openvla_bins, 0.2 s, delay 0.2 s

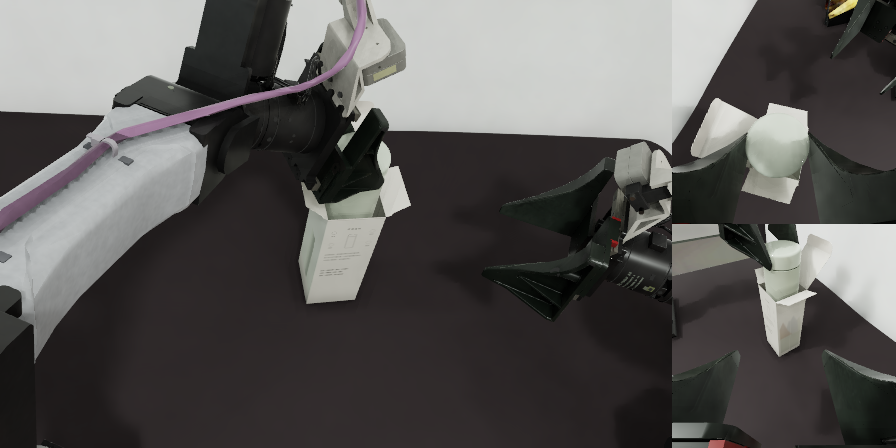R 174 15 632, -92 -36 14, 36 -70 61, 87. L 27 -69 625, 78 -1 62, 41 76 -50, 59. Camera 687, 17 -59 -79

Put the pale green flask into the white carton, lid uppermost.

128 128 128 128 128 128 255 127 130 131 128 128 128 54
